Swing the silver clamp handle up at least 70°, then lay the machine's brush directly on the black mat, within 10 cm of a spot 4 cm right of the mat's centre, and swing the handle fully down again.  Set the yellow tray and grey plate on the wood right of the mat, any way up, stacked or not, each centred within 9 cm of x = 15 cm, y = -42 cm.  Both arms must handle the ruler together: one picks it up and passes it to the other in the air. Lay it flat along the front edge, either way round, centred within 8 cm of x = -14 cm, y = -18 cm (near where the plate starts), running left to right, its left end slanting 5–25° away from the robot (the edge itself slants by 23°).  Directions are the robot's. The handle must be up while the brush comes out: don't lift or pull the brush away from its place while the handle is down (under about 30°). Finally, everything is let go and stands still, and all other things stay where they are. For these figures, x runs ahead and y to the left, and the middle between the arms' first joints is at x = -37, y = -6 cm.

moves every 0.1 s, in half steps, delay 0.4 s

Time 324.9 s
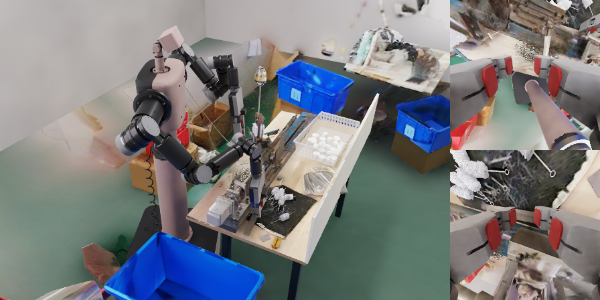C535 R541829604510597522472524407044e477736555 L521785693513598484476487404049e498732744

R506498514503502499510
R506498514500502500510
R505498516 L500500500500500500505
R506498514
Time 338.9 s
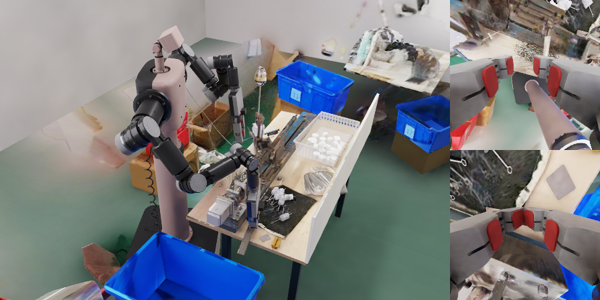C535 R535835584508598517480518404008e472739543 L521785693513598484476487404056e498732744

R497476496
R495482488499516502500 L500500500500500500507
R493490483498532504500
R491496479497538505508
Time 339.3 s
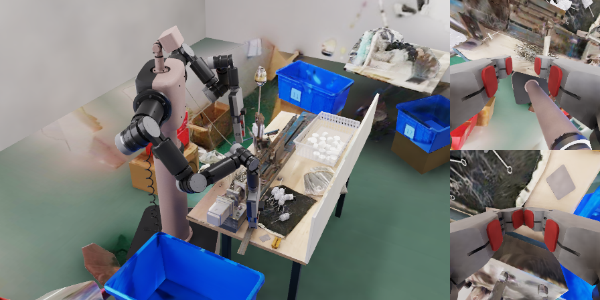C535 R534835583507599516480517404008e472739543 L521785693513598484476487404048e498732744

R491498479498538504508
R491498479498536504506
R489498478498536504500 L500500500500500500506
R489498478500538504505
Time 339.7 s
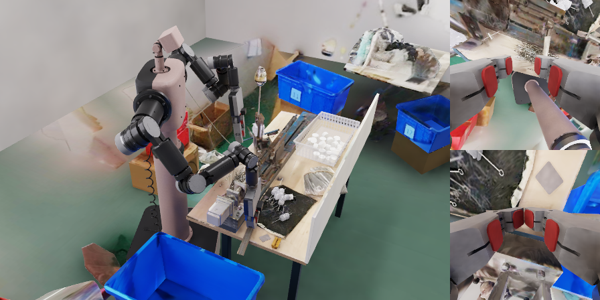C535 R532832580507599513461515409013e471739542 L521785693513598484476487404054e498732744

R489498478500538504500
R492496477498538504500
R491498479498536504500
R491498479498536504508 L500500500500500500505
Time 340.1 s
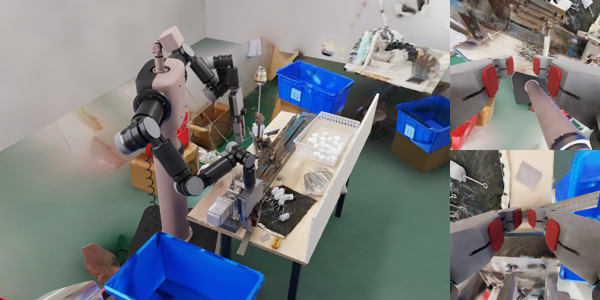C535 R530831575507599510437513423022e469742541 L521785693513598484476487404056e498732744

R491498479498538504507
R490498481500538504505 L500500500500500500505
R490498481500536504500
R491498479498536504500
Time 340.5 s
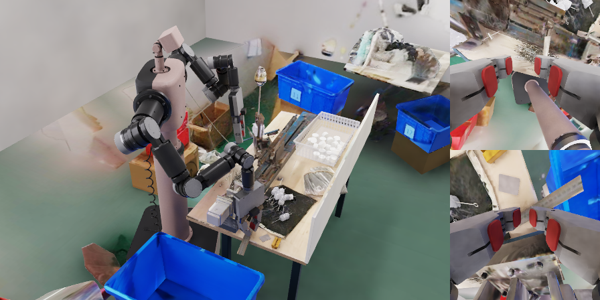C535 R528831570507600506417509444028e467743541 L521785693513598484476487404050e498732744

R491498479498536504500
R493498487499522502500
R496498491499518502508 L500500500500500500506
R493498487499524502508
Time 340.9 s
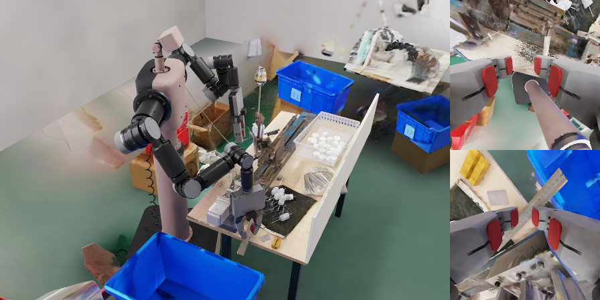C535 R526831565505600503405506470034e467745542 L521785693513598484476487404055e498732744

R495498488499524502500
R495500488501522503500
R497498489501520503500e500496496
R495498488499520502500 L500500500500500500506
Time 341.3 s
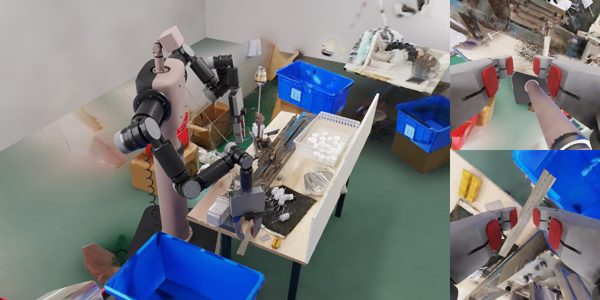C535 R525830562504600501401504487042e466746543 L521785693513598484476487404056e498732744

R497498489499518502500
R496498491499516502507 L500500500500500500505
R496500491499514502507
R497500494500512500500
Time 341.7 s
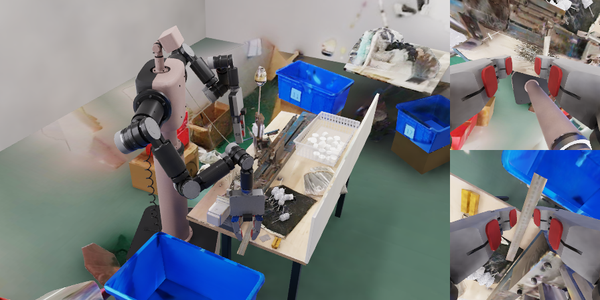C535 R524830560503600501400503503042e466746544 L521785693513598484476487404050e498732744

R497498494500512500500
R497498494499510502500
R498500495499510502500 L500500500500500500506
R500500496500508500500
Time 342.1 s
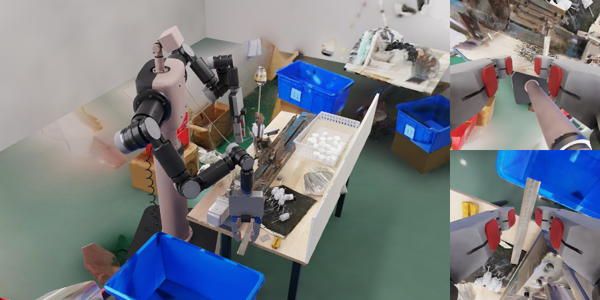C535 R523830558502600500401502514049e466746544 L521785693513598484476487404054e498732744

R497500496500506500500
R497500496499508502500
R498498495499508502500
R497498496500506500500
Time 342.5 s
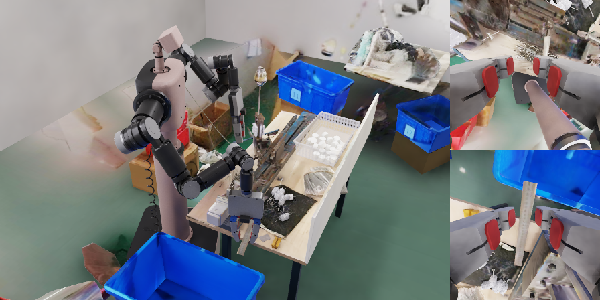C535 R523830557501600500402501521049e466746544 L521785693513598484476487404055e498732744

R497500496500508500500
R498500495500508500500 L500500500500500500506
R498500495500508500500
R498500495499508502500
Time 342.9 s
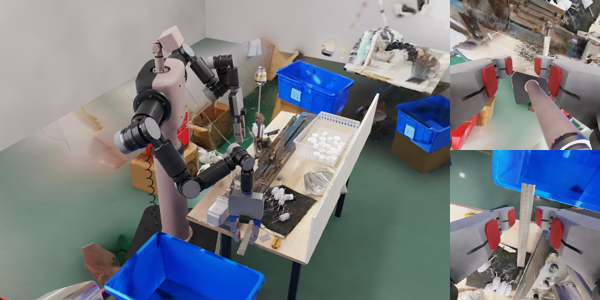C535 R522829556500600499403501526049e466746544 L521785693513598484476487404049e498732744

R497500496499506502500
R497498496500506500500
R499498497500506500500 L500500500500500500507
hold
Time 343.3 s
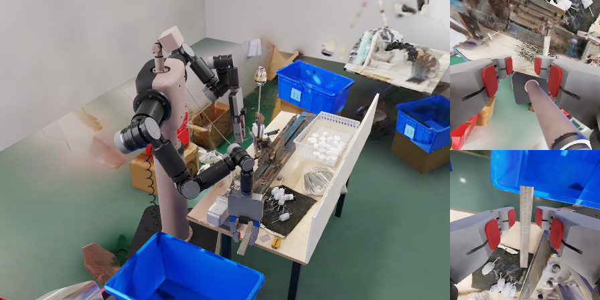C535 R521830555500600499405500531049e466746544 L521785693513598484476487404054e498732744

hold
hold
hold
L500500500500500500505
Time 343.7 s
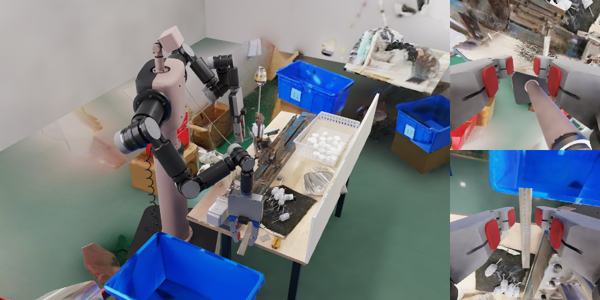C535 R521829555500600499406500535049e466746545 L521785693513598484476487404056e498732744

hold
L500500500500500500505
hold
hold
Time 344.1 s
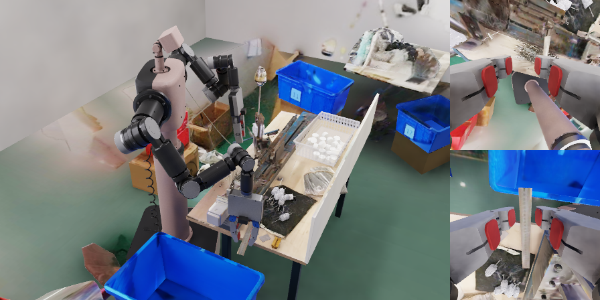C535 R521829555500600499406500535049e466746545 L521785693513598484476487404049e498732744

hold
hold
L500500500500500500507
hold
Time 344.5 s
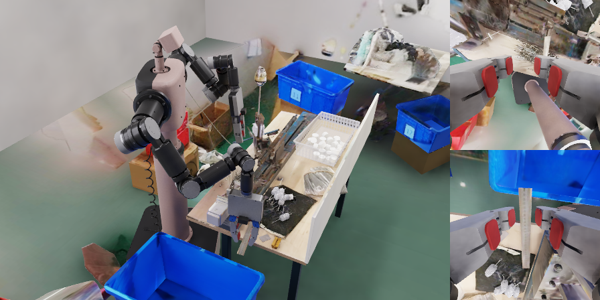C535 R521829555500600499406500535049e466746545 L521785693513598484476487404054e498732744

hold
hold
hold
L500500500500500500506
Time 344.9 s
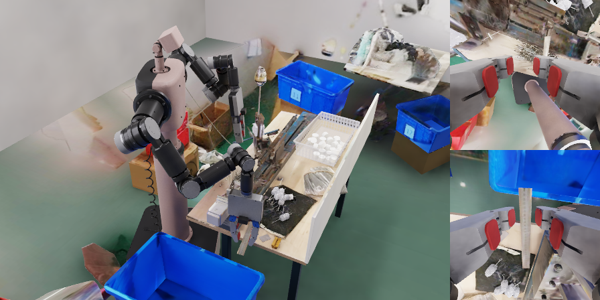C535 R521829555500600499406500535049e466746545 L521785693513598484476487404055e498732744

hold
hold
hold
hold
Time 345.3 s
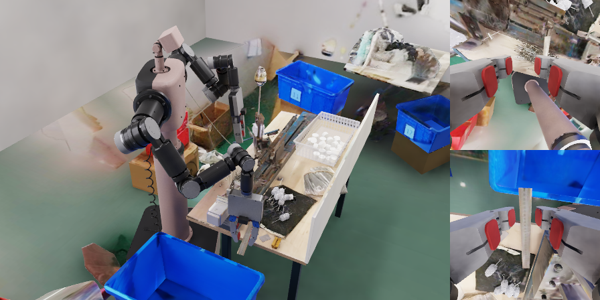C535 R521829555500600499406500535049e466746545 L521785693513598484476487404050e498732744

hold
hold
L500500500500500500506
hold
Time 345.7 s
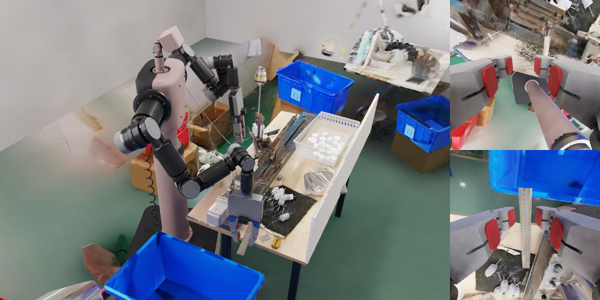C535 R521829555500600499406500535049e466746545 L521785693513598484476487404055e498732744

hold
hold
hold
hold
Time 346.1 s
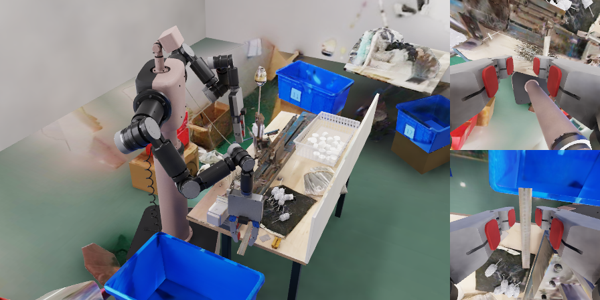C535 R521829555500600499406500535049e466746545 L521785693513598484476487404056e498732744

hold
L500500500500500500505
hold
hold
